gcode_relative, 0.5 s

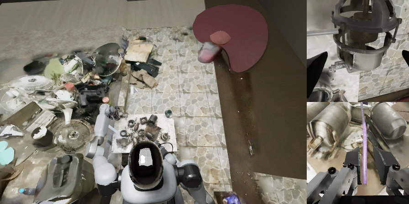R 364 -21 46, 69 48 -54, 57 -82 0, 21. L 669 265 75, 33 -22 -92, 94 1 34, 98. Camera -122 -29 1506, 53 -3 -85, -8 -100 -2

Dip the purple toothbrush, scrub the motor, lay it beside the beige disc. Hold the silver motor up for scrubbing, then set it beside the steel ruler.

T1 G91 G1 X-0.3 Y0.6 Z-14.9 A0.0 B0.0 C0.0 S19.9
T2 G91 G1 X6.7 Y-3.9 Z-18.4
